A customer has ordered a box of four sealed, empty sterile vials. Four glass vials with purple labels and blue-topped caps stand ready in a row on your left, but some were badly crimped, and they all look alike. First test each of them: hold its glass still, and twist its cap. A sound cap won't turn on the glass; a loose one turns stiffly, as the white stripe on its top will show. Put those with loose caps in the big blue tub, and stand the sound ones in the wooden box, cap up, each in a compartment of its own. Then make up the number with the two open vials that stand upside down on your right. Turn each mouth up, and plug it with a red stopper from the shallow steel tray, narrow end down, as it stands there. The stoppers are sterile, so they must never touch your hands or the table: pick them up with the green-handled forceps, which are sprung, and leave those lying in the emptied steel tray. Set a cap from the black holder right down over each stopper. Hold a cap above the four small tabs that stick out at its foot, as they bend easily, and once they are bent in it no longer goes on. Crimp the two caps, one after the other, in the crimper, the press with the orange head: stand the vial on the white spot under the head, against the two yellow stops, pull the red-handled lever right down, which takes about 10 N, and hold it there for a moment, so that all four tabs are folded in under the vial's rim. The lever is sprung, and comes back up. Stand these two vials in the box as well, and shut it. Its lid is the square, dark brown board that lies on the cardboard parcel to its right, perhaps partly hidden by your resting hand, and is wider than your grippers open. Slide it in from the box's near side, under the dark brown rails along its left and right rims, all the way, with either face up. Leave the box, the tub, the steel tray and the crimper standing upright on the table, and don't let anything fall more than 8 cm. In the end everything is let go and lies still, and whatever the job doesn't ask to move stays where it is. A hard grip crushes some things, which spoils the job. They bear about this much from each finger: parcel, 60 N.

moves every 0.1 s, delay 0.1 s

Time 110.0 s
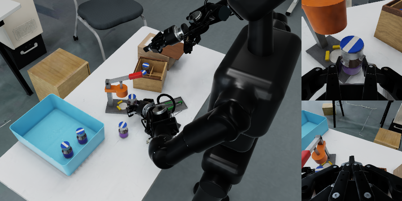C549 R495707505420559506508500600000e597655533 L480762477452551571417500444042e514705374

R478487438500485501500 L474498504
R480501445500484501500e468495486 L481498502
R482513449500483501500e472499486 L487499501
R491521473501490500500 L494499501
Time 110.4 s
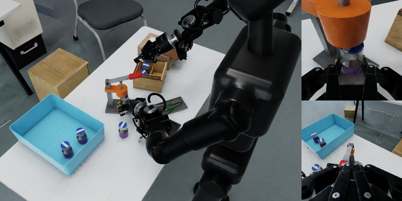C549 R486705481419557487485500599000e585655529 L472763478452551571417500444042e512703377

R497520488500497500500 L496498500
R501515498 L498498500
R501507499 L498498500
R500502501 L497499499
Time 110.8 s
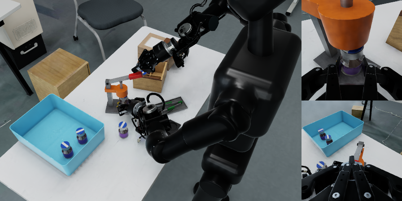C549 R484710475420557483479500598000e581657526 L471763478451551571417500444042e512703377

R501502501 L497499500
R501502501 L498498500
R501502501
hold
hold
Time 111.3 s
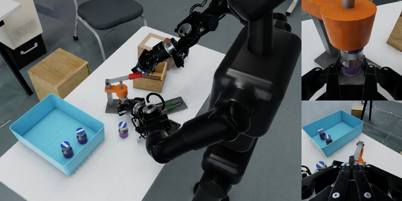C549 R484711475420557483479500598000e581657526 L471762478451551571418500443042e512703377

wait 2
L498500500
L497501501
L496502500
L498501501
L498501500
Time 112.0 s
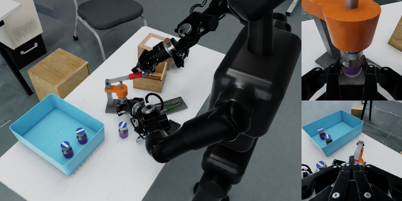C549 R484711475420557483479500598000e581657526 L470763478451550571418500443042e512703377

L497501500
L497501500
L497501500
L497501499
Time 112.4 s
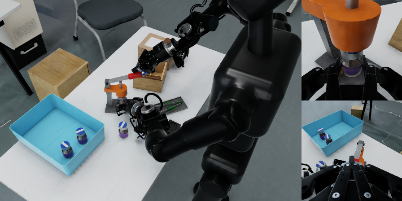C549 R484711475420557483479500598000e581657526 L469763479451550571417500444042e512703378

L498501499
L499501499
L499501499
L499501499
L499501499
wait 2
R500503500 L499501499499500500518
R500507501 L499501499499500500518
R502510500 L499501499499500500515
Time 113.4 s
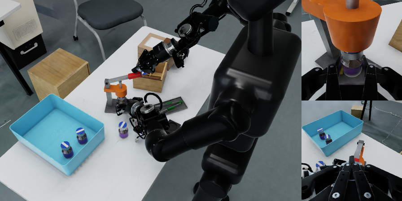C549 R484711476420557483479500598000e581658527 L468762479451550571418500443049e512703378

R503511499
R505518498
R506523497
R504527497
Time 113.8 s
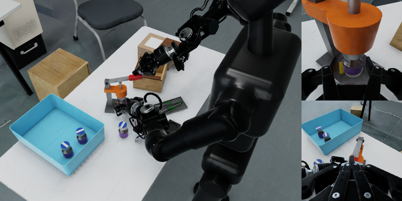C549 R485716476419556483480500598000e581660526 L468763479451551571418500443058e512702378

R502527498
R501527498e495509496
R501527499e495509495
R501521499
